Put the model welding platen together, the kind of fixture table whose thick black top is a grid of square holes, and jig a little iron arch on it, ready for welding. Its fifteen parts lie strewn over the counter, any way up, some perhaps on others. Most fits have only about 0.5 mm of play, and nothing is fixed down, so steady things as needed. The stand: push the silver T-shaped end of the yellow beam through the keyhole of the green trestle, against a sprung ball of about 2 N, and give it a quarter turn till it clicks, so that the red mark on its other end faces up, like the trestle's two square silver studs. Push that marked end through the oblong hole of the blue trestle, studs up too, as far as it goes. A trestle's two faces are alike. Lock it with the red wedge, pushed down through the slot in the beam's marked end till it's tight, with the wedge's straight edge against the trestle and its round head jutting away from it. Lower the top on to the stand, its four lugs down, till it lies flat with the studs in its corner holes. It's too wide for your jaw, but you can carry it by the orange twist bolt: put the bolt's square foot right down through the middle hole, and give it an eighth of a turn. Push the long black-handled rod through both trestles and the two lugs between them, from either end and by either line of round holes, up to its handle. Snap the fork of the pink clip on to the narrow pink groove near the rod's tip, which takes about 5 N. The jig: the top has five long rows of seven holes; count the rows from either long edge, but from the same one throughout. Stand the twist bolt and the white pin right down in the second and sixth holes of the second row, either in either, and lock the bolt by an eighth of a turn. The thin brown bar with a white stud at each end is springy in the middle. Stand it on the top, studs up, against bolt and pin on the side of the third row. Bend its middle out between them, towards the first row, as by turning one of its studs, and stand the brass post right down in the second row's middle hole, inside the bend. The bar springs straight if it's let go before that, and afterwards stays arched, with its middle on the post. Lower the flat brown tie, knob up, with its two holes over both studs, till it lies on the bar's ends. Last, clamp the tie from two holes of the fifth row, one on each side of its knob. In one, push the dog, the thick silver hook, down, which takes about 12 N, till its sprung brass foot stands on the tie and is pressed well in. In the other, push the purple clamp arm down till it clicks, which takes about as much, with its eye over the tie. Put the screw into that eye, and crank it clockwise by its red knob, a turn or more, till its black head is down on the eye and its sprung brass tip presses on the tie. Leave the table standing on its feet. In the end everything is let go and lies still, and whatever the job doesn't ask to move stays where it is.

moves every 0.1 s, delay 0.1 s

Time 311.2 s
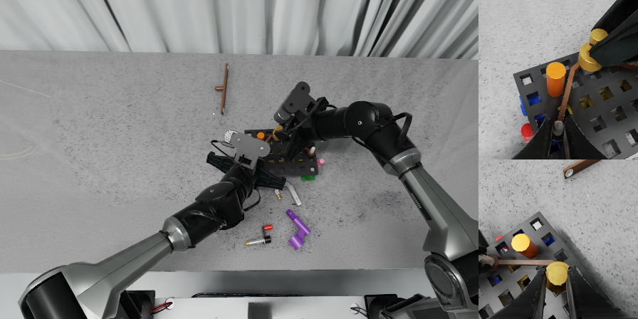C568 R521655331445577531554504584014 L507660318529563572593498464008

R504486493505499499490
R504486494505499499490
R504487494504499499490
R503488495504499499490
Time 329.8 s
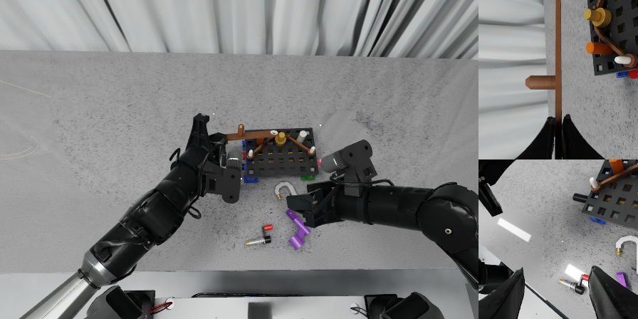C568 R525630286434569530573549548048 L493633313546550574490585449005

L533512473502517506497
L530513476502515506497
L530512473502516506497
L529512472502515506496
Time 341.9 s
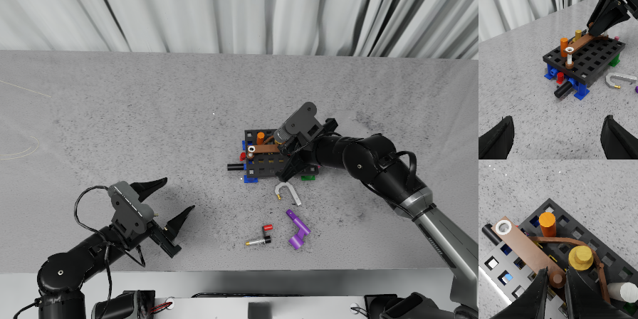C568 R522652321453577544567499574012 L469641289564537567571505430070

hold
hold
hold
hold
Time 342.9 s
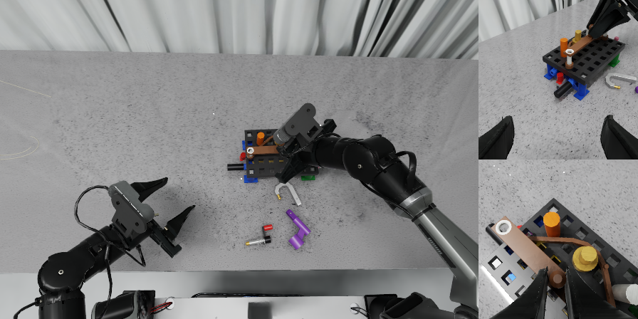C568 R522653320451576543566501575012 L469641289564537567571505430070

R502508503
R502508503
R502506503
R502506502
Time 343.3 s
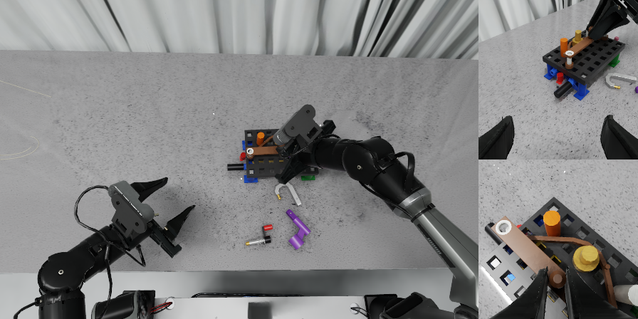C568 R522654320451576543566500575012 L469641289564537567571505430070

R502505502
R502505502
R502505502
R502505502
R502505502
R501504501
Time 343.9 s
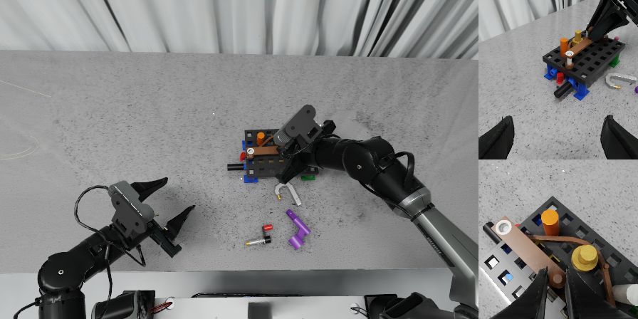C568 R522655321451576543566500575012 L469641289564537567571505430070

R500502500
hold
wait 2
R500506500
R500512500
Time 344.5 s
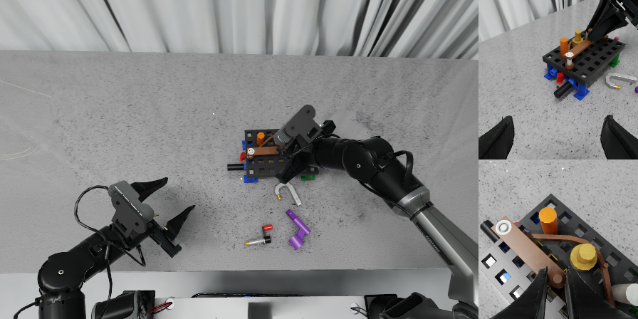C568 R522655321451576542566500575012 L469641289564537567571505430070

R500518499499499500490
R500521499498499499490
R501522496496499498490
R502520494495499497490
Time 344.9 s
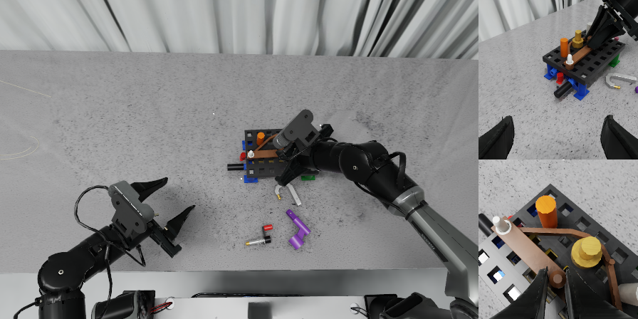C568 R522660321451576542566501575012 L469641289564537567571505430070

R503520493495499496490
R503519493495499496490
R503519493495499496490
R501509497498500498490
R500499500501500500490
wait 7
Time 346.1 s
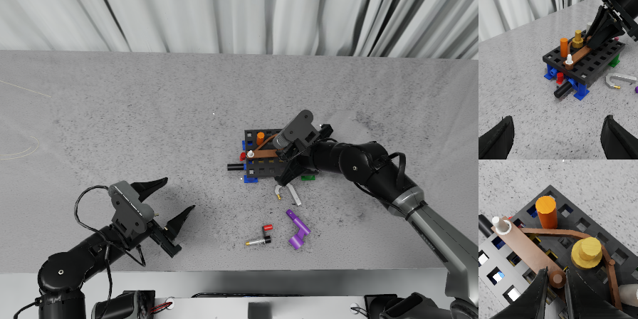C568 R522660321451576542566501575012 L469641289564537567571505430070

hold
R500500500
R500498501
R500498500500500500514
R500498500500500500514
R500498501500500500511
R499497501
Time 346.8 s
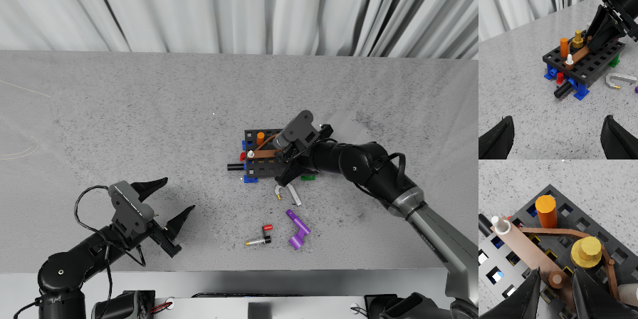C568 R522660321451576542566500575024 L469641289564537567571505430070

R499497500
R499497500
R504490496
R509482492
R512478482498501500500
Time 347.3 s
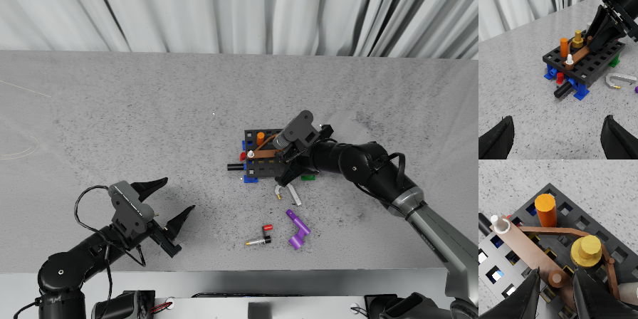C568 R523659320451577542566501575024 L469641289564537567571505430070

R513476475496502500500
R511484466491505498512
R507493459488507495512
R505498466489506495506
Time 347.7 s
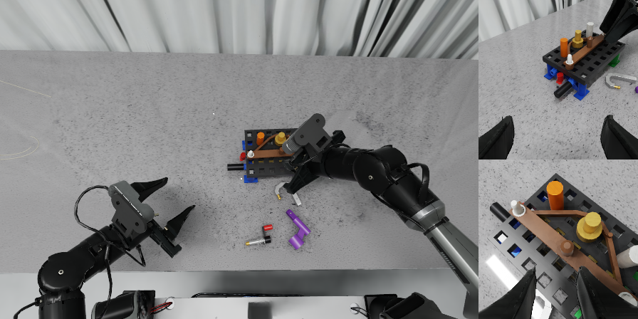C568 R526654311455580538569505572035 L469641289564537567571505430070

R507501465489509494510
R512502463489512492509
R511502472491511493505
R516503472492514492509
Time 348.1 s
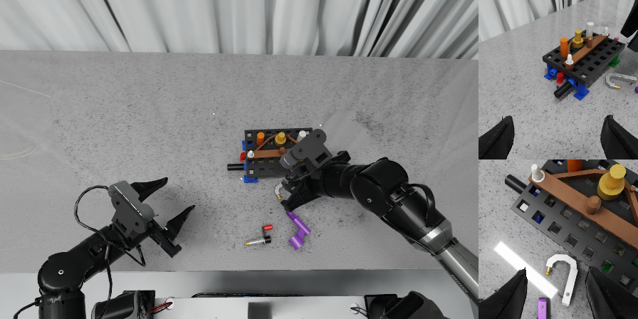C568 R527653299464587533577508563044 L469641289564537567571505430070

R521503472493516490509
R522509476494518489510
R523518482496518488507
R517527493497513490500
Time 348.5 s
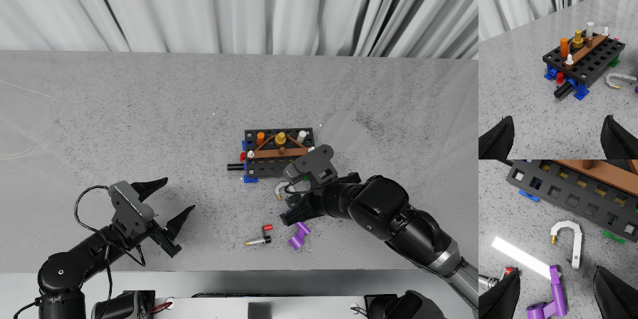C568 R531654291476591533587506548059 L469641289564537567571505430070

R512529500498508492500
R508527504499503493500
R505524506499501494500
R504522506499500494500
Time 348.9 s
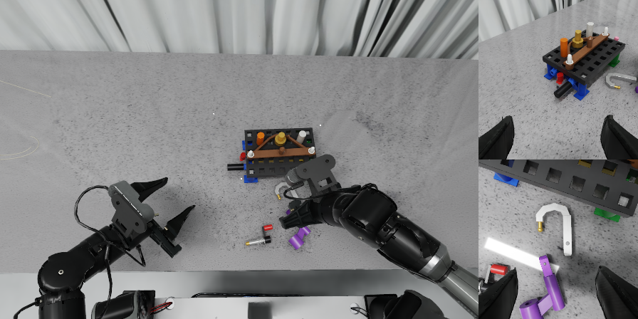C568 R533660291481593533591504542059 L469641289564537567571505430070

R505519505499500494500
R506518505500500494500
R506517505500500494500
R506517505499500494500
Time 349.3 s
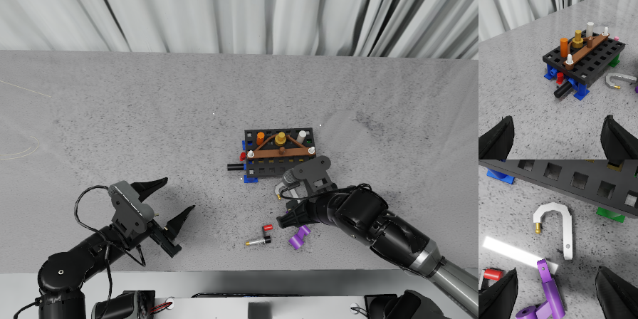C568 R533663291482593532591503541059 L469641289564537567571505430070

R506517504499500494500
R507515503499500495500
R507513503500500495500
R507510503500500495500
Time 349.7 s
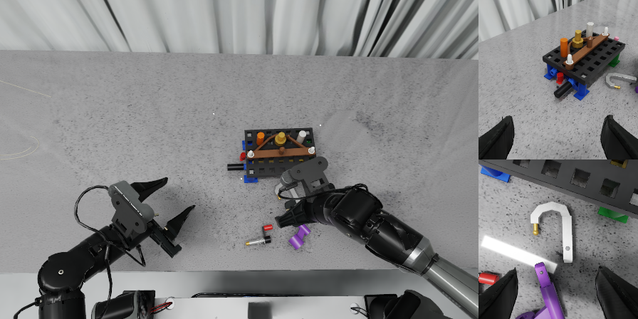C568 R533666292483593532591503541059 L469641289564537567571505430070

R507509503500500495500
R508509503500499495500
R508509503500499495500
R506507502499499495500
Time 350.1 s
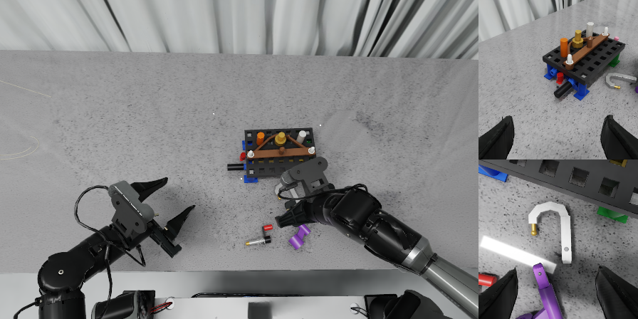C568 R533667292484593532591501541059 L469641289564537567571505430070

R504504501500499497500
R503502501
R502500500
hold
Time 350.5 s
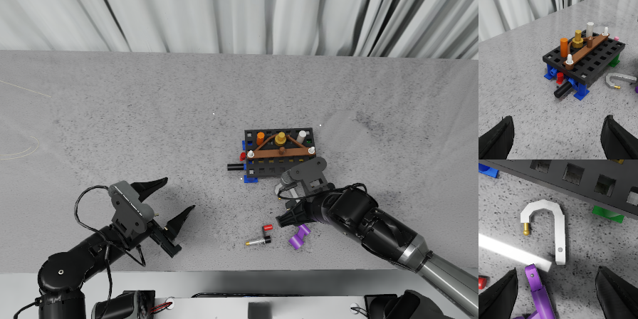C568 R534668293486594532591499542059 L469641289564537567571505430070

hold
hold
R500509502500501500482
R499517505500501500482
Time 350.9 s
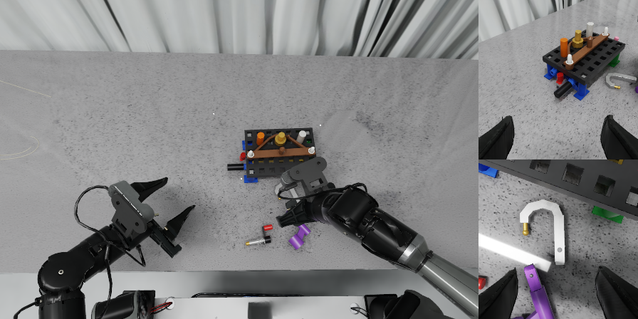C568 R534668293487594532591499542051 L469641289564537567571505430070

R498516506500501500491
R496515507500501501489
R496513507501501501489
R496513506501501501495
